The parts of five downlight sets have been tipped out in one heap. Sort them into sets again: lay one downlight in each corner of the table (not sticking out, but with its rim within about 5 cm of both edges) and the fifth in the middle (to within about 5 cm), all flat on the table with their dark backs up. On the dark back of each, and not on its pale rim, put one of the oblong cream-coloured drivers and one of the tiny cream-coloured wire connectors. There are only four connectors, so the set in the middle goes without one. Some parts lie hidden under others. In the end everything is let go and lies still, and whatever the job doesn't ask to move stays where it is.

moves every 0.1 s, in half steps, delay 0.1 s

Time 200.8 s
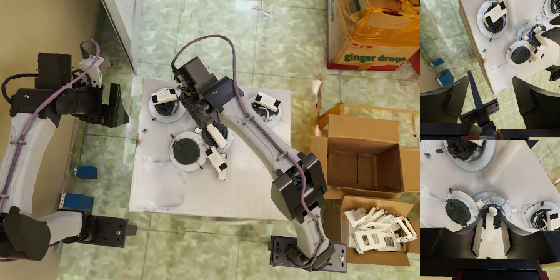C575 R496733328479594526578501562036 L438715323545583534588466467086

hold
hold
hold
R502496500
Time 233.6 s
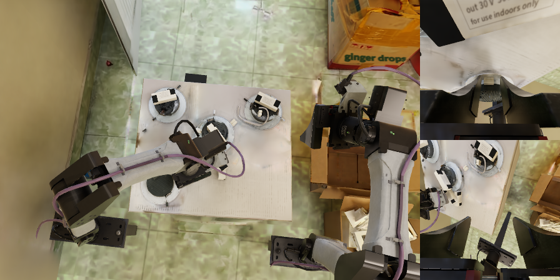C575 R566713310462582543593535515084 L477757289500600498538498407037

L494500506
L494500504
L496500504
L496500504
L496500504
L496500504
L496500504
L496500504
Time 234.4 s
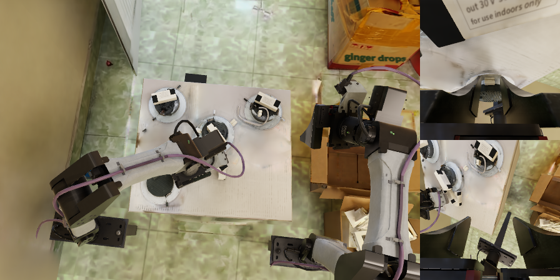C575 R566713310462582543593535515084 L476757289499600498537499407037

L498498502
hold
hold
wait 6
L500496500500500500464
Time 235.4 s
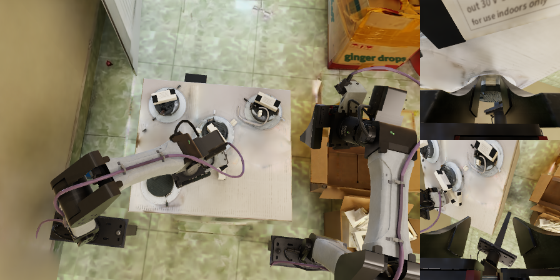C575 R566713310462582543593535515084 L476757289498600499536500407037

L500496500500500500463
L500496500500500500481
L500498500500500500486
L500498500500500500486
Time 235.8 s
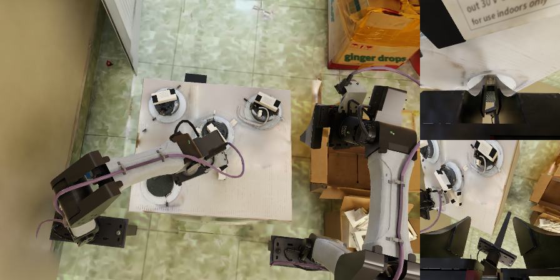C575 R566713310462582543593535515084 L476757289498600499536500407015

L500498500500500500486
L500472500
L498446500
L500418500502502498490
L502400500504504494490
L493396480504516494490
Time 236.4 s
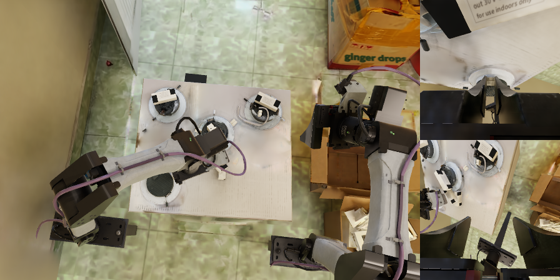C575 R566713310462582543593535515084 L477750290498600499536500407015

L486402461504528496490
L461434442500540502490
L451462432496544506490
L449484444496536506490
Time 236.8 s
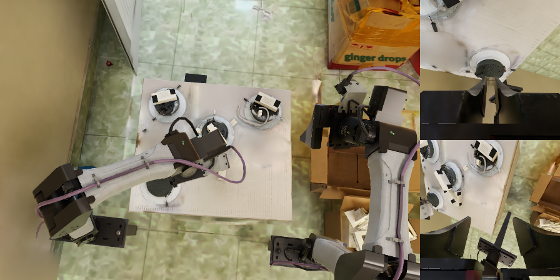C575 R566713310462582543593535515084 L475739284500600500521500402015

L464512462498528502490
L487526477502524494490
L503530486504520490490
L514526495505514486490
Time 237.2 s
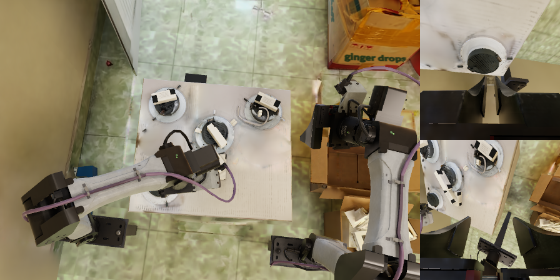C575 R566713310462582543593535515084 L468742279494600498509498400015

L518520503505508486490
L516518503503504488490
L512518503504502492490
L510518502502502494490
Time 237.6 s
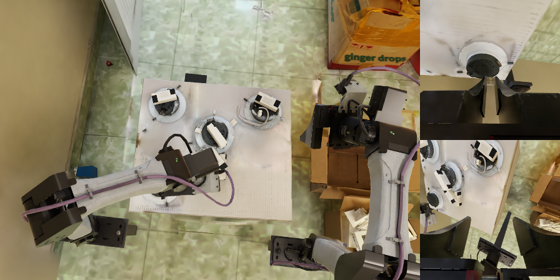C575 R566713310462582543593535515084 L469745280497600499506499400015

L504522502
L500526502500498496490
L500526500
L502522500
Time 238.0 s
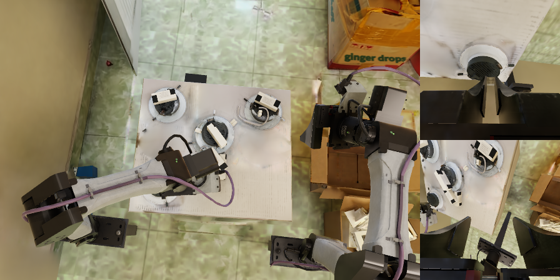C575 R566713310462582543593535515084 L469746280497600499506500400015

L504518502
L502516500
L502514500
L502514498
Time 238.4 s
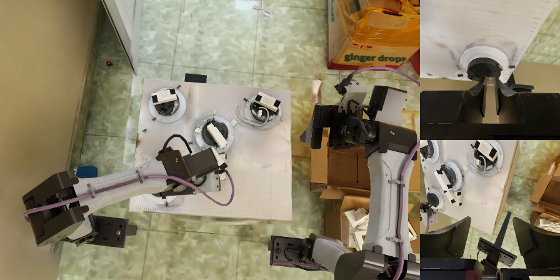C575 R566713310462582543593535515084 L470747280498600500506500400015

L502514498
L502514498
L502514498
L502514498
L502514498
L502510498
L504506500
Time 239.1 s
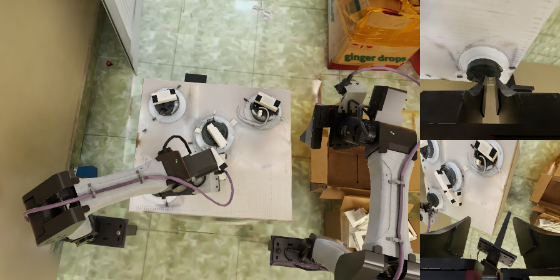C575 R566713310462582543593535515084 L469748280498600500506500400015

L504502500
hold
hold
hold
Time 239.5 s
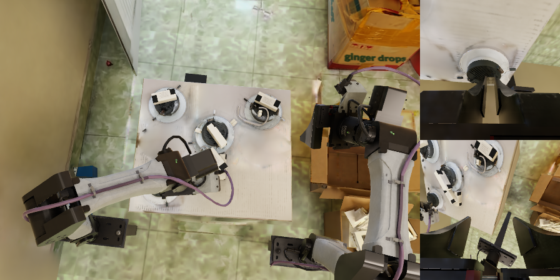C575 R566713310462582543593535515084 L470748280499600500506500400015

L500506496
L500508496
L500512494
L502512496
L502510496
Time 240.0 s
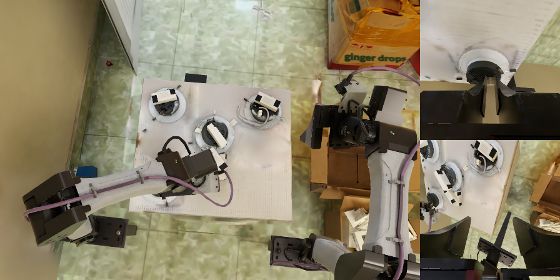C575 R566713310462582543593535515084 L469750280499600500506500400015

L504508496
L504504496500500500523
L502504496500500500523
L502502496500500500520
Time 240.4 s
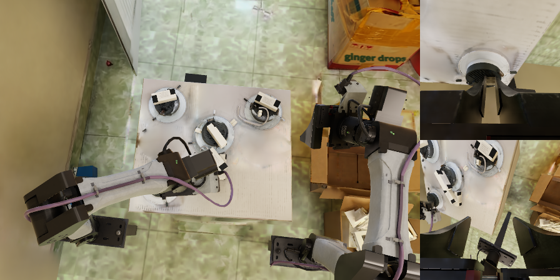C575 R566713310462582543593535515084 L469750280499600500506500400036

L502500496
L502500496
L502500496
L502500496
L502476494
L500452496
L502428498500500500512
L506404500502502496512
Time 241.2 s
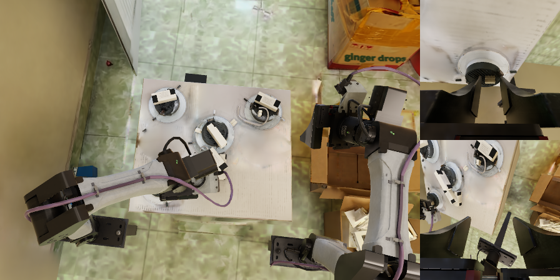C575 R566713310462582543593535515084 L469749280497600499506500400041

L516408503500512496512
L518420503496522498505
L528442509494536500500
L537460510490546502500
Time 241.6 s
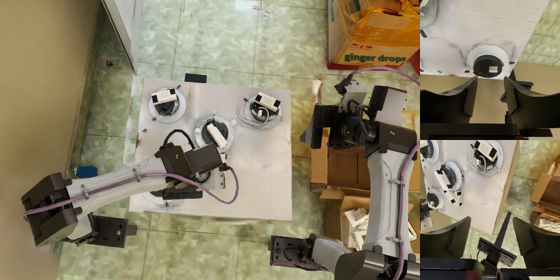C575 R566713310462582543593535515084 L474738283502600501500501400052

L545474512488552503500
L551478512488556501500
L555476513488558497500
L557474513488558495500
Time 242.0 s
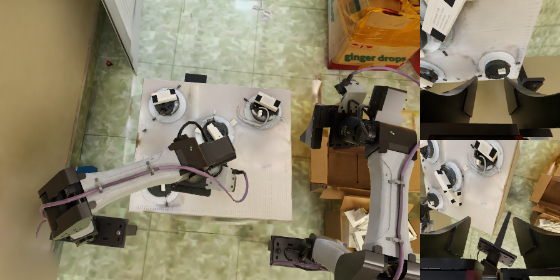C575 R566713310462582543593535515084 L483736288501600498477499403052

L557476513488558495500
L557476513488558497500
L555478515488558497500
L555478515488556497500
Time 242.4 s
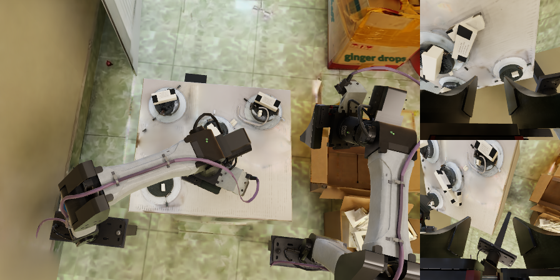C575 R566713310462582543593535515084 L493735292504600495452497412052

L551482512486558497500
L551486510486558497500
L528490501488542499500
L520500499488536499500
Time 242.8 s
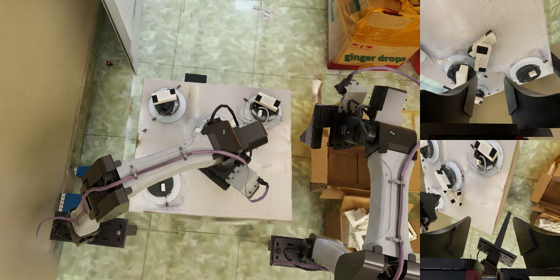C575 R566713310462582543593535515084 L502734296505600492434497425052

L516506497488532501500
L520508501490530498500
L516512501492522498500
L508510498494514498500
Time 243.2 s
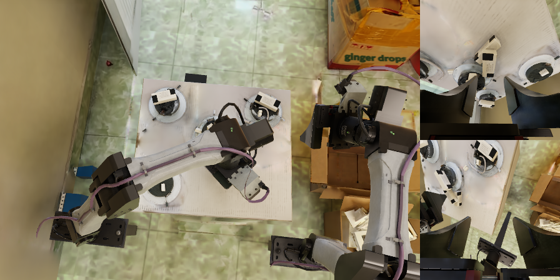C575 R566713310462582543593535515084 L505737297504599488423495437052

L508508500494508496500
L510510500494506494500
L512516499494506494500
L508520498494504496500
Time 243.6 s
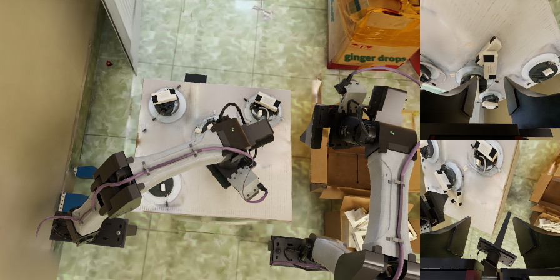C575 R566713310462582543593535515084 L506738298505599488421496439052

L504524494494504498500
L502520494494502500500
L502514496
L504508496
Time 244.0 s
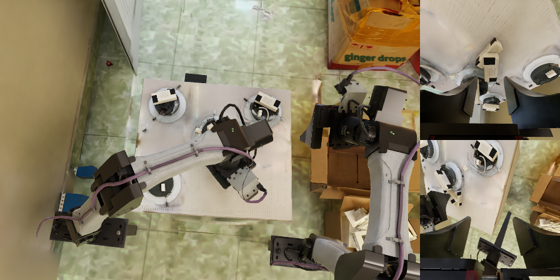C575 R566713310462582543593535515084 L506740298504599488421496439052

L504506496
L504506496
L504506496
L504506496
L504506494
L504504496
L502504496
L502502496
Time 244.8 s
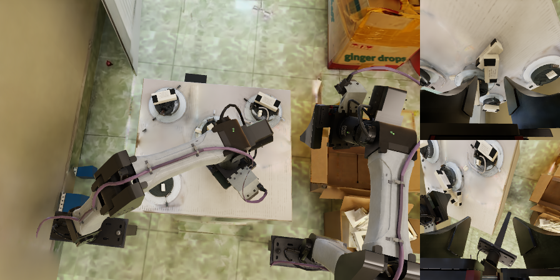C575 R566713310462582543593535515084 L506740297504599487420496440052

L502502496
L502502496
L502502496
L502502496
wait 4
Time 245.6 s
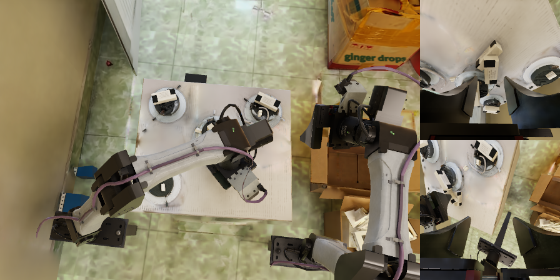C575 R566713310462582543593535515084 L507741297505599485420495440052

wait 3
L500508498
L502514496
L500526494
L502532494
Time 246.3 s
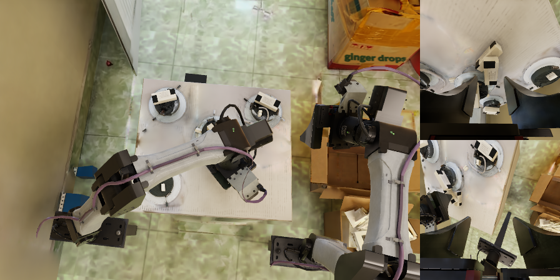C575 R566713310462582543593535515084 L506742297505599485420495440052

L502532496
L506528498
L508524498
L506520498
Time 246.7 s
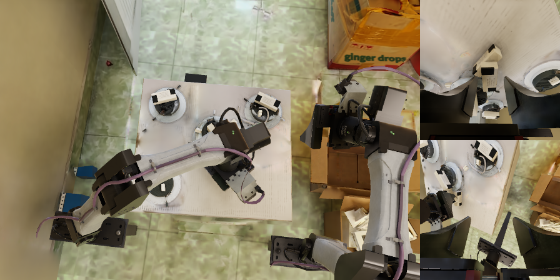C575 R566713310462582543593535515084 L506747296504599485420494440052

L506514498
L504510496
L504506496500498498460
L502504496500498500460
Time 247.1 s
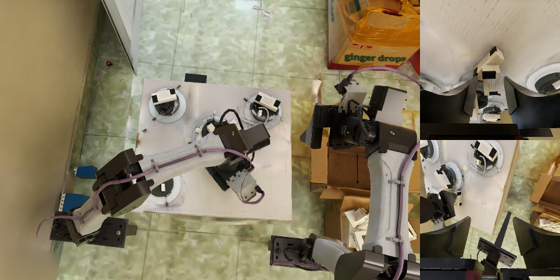C575 R566713310462582543593535515084 L506749297505599485420495440037

L502502496500500500463
L502502496500500500471
L502502496500500500471
L502502496500500500471
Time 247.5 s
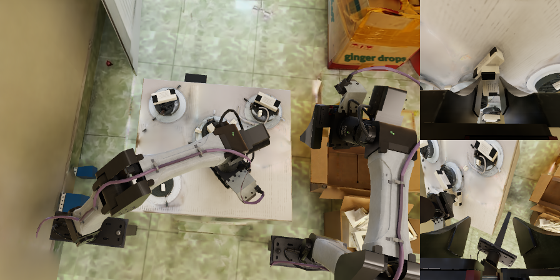C575 R566713310462582543593535515084 L506749297505599485420495440030

L500476496
L498452494
L498424494
L498398494
L490384493500490500490
L475382487500482502490
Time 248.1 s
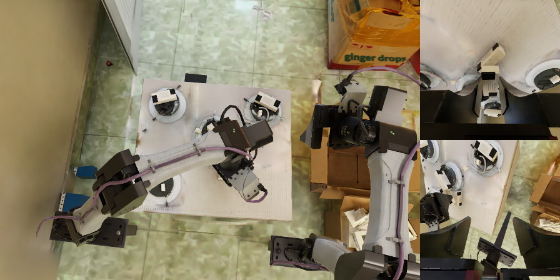C575 R566713310462582543593535515084 L508741297507599486420497440030

L457408482500468504490
L447426483500458502490
L447436489504448498490
L452442494506442494490
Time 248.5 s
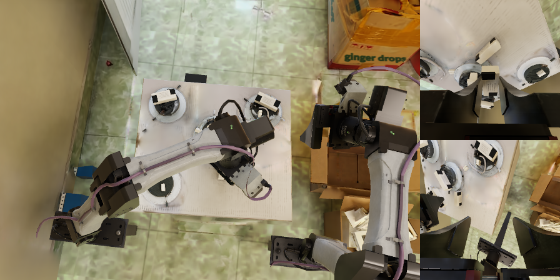C575 R566713310462582543593535515084 L504733295507599486430495429030

L456454502508440492490
L462464506510438492490
L462472508512438491490
L465474512516436491490
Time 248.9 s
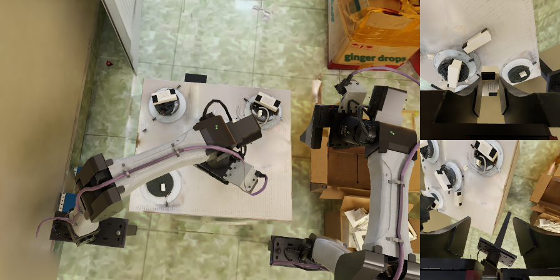C575 R566713310462582543593535515084 L497732294508599487451493413030

L463472514518436491490
L465470518520436491490
L465472518518436491490
L465474518518436491490
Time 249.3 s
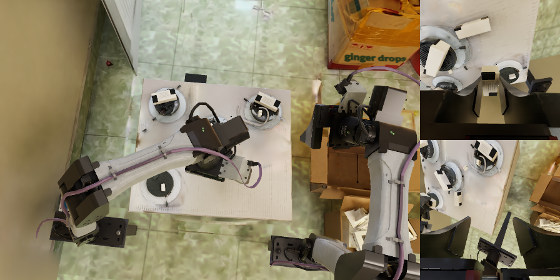C575 R566713310462582543593535515084 L491733293510599491473494404030

L465476516518436491490
L467476514517436489490
L467476514517436489490
L467476514515436489490
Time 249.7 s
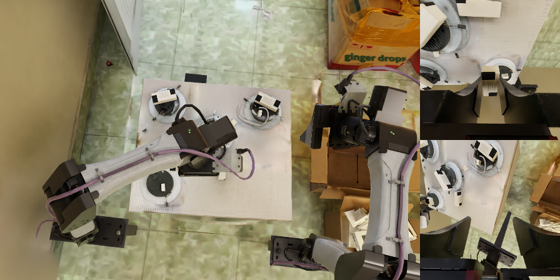C575 R566713310462582543593535515084 L484734292511599497504497400030

L467478516515436489490
L467480514515436489490
L467480514518436491490
L467480512518436491490
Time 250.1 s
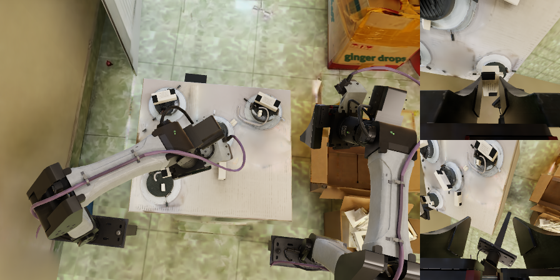C575 R566713310462582543593535515084 L478735291511599501531498405030

L469480514518436491490
L467482514518436491490
L467482516518436491490
L465484516518438491490
